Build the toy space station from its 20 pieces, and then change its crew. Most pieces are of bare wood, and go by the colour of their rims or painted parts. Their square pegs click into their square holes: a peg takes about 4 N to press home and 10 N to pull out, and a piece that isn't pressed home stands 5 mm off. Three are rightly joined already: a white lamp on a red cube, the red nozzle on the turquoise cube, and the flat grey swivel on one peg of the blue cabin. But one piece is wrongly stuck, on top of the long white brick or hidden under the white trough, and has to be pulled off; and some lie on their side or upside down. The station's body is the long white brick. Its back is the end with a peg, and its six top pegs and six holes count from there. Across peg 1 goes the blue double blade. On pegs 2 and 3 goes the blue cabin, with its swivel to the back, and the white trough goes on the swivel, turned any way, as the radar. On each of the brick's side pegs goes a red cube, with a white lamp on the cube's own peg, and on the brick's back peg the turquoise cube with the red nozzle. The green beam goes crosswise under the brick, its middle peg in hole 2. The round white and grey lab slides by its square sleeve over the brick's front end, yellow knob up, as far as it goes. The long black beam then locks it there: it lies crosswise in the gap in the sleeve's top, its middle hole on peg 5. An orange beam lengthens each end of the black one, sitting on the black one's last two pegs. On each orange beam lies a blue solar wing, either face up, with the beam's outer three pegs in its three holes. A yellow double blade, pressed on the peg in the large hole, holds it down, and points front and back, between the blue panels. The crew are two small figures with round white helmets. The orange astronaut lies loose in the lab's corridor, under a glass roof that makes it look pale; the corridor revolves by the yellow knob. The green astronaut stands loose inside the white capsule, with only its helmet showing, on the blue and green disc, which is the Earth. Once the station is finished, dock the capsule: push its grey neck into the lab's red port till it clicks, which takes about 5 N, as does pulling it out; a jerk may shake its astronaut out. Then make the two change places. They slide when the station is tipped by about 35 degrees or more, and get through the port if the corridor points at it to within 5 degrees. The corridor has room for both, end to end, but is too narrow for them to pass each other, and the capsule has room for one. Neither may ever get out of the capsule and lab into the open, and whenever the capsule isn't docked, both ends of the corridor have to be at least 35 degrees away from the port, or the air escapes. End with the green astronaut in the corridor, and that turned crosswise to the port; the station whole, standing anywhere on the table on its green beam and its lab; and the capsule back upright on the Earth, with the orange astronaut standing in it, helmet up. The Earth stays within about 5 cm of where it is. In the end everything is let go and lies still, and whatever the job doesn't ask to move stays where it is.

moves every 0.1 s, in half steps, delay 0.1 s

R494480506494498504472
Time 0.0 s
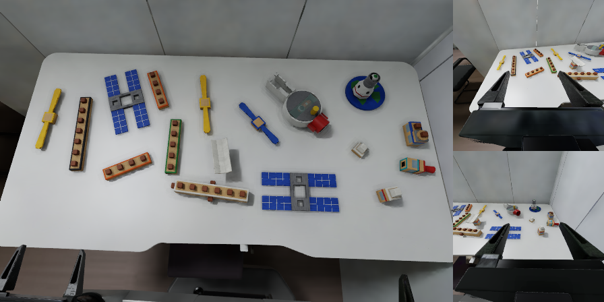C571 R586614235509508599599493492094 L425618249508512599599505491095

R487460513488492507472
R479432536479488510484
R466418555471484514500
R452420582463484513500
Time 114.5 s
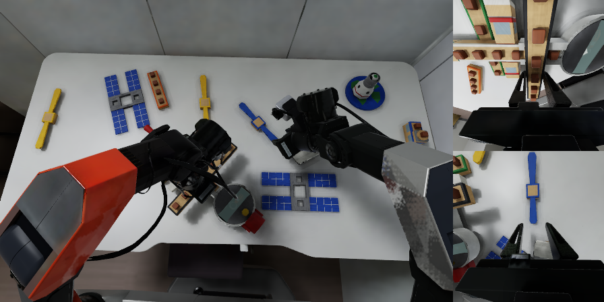C571 R537657314470587540579499561042 L481656281501600501575500434031

L498496500
L500494500
L500494500
L500494500
L500494500
L500494500
L498494500
L500494500
L500494500
L500496500
L498496500
hold
L500504500496500504490
L500512500492502507490
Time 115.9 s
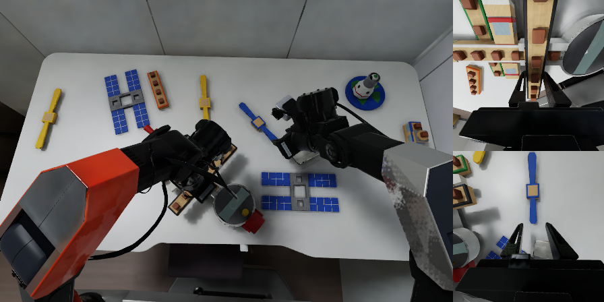C571 R537657314470587540579499561042 L481656281500600500575500434031

L500512500492500507490
L500512500494500504490
L498514498
L498514498
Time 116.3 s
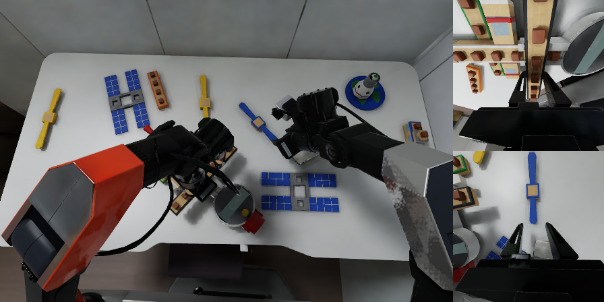C571 R537657314470587540579499561042 L481656281498600497575500433031

L498512498
L500512498
L500512498
L500512498
L498510498
L498510498
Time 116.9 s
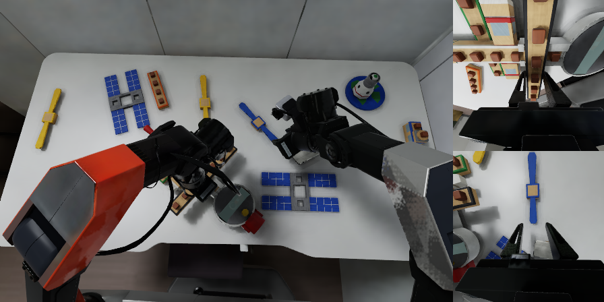C571 R537657314470587540579499561042 L481657281498600497575500433031

L500508498
hold
hold
L502498502506500498490
L504492506509500491490
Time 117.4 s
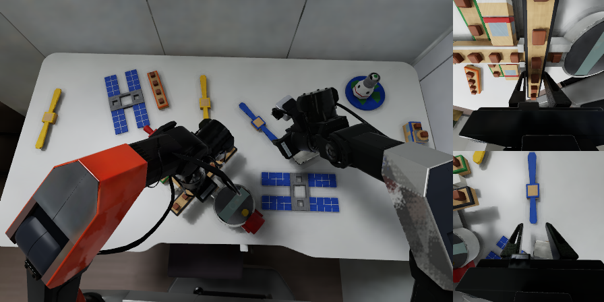C571 R537657314470587540579499561042 L481658281498600498575500433031

L502492504508500493514
L502492504506500496514
L502492504504500498512
L505490508
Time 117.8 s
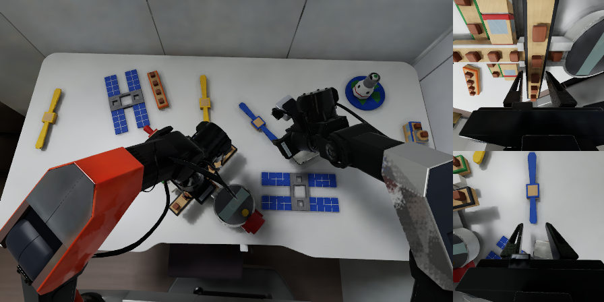C571 R537657314470587540579499561042 L480659281499600499575500433044

L507488508
L507488508
L504490506
L504472504
L504456502
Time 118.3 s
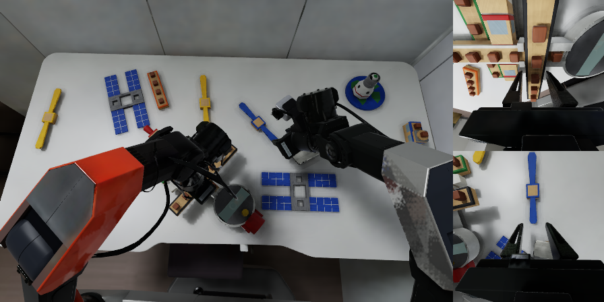C571 R537657314470587540579499561042 L481657281499600499575500433044

L504434502
L504422502
L466434523502512498509
L427452541502524498510
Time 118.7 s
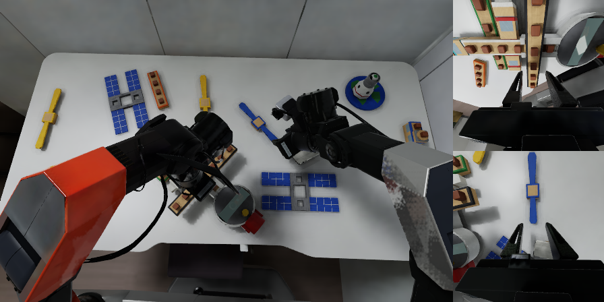C571 R537657314470587540579499561042 L480646282500600500570500429048

L388494556500524500506
L378526559500526500500
L378546555498524500500
L383552551498524500500
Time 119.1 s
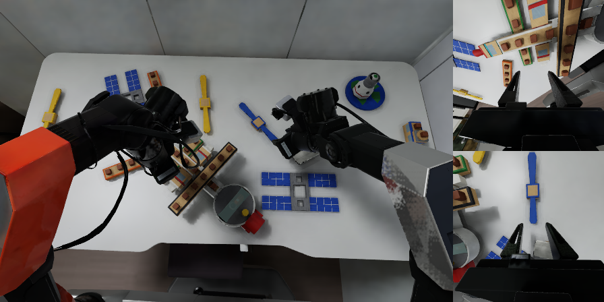C571 R537657314470587540579499561042 L459647294501600501552501414053

L401550541498520502500
L416546534498516502500
L443532522498510500500
L461522515498506500500
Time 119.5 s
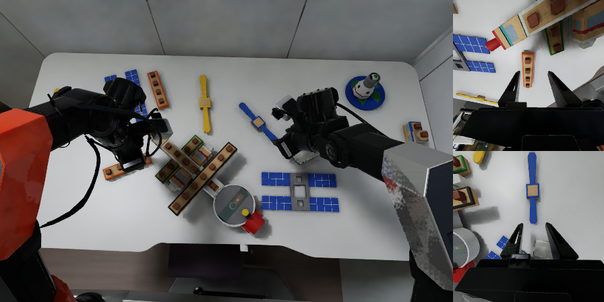C571 R537657314470587540579499561042 L443655301500600501539501408053

L480512505
L494506502
hold
hold
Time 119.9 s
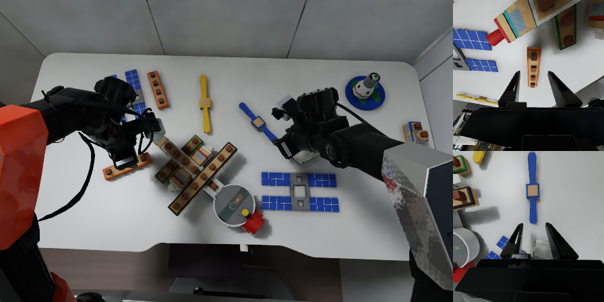C571 R537657314470587540579499561042 L440656302500600500538501407053

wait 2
L498516498
L498530500
L498542498
L498548496
L498544494
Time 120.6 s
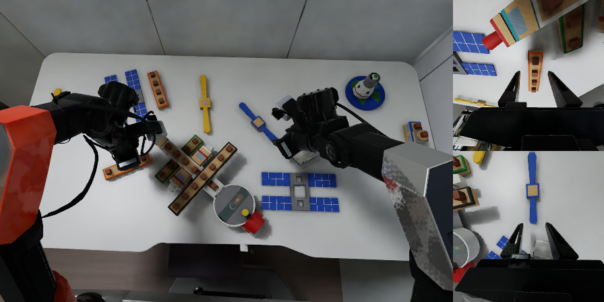C571 R537657314470587540579499561042 L440663303500600501538501407053

L498538494
L500528498
L500520498
L500514498
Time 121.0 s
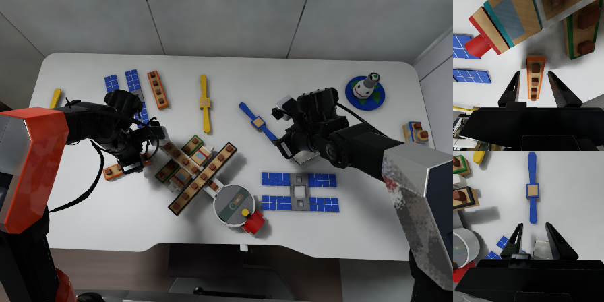C571 R537657314470587540579499561042 L440668302500600501538501407053

L500510498
L500504500500500498460
L500502500500500498460
L498500500500500500461
